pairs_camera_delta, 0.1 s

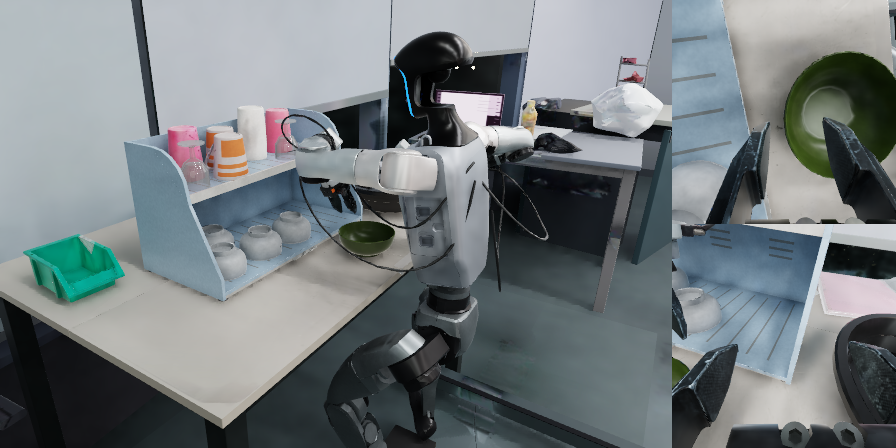R 113 -123 1336, -92 9 39, 31 -45 84, 83. L 26 -36 1242, 39 75 54, 71 13 -69, 37. Camera 528, 0 -93 -37

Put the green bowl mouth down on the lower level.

R: position x=+0 y=+0 z=+0 rotation rx=+0.0 ry=+0.0 rz=-0.1 grip=-1 | L: position x=-3 y=-1 z=+2 rotation rx=+0.0 ry=-0.6 rz=+0.3 grip=-1
